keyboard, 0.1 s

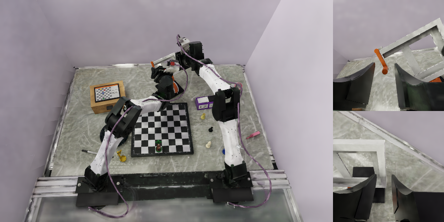R 88 797 805, -50 50 71, 82 2 57, 31. L -34 755 722, -25 -9 96, 87 42 27, 40. Camera 953, 2 86 52, 100 -2 0

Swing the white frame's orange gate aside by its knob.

R> f1 x1
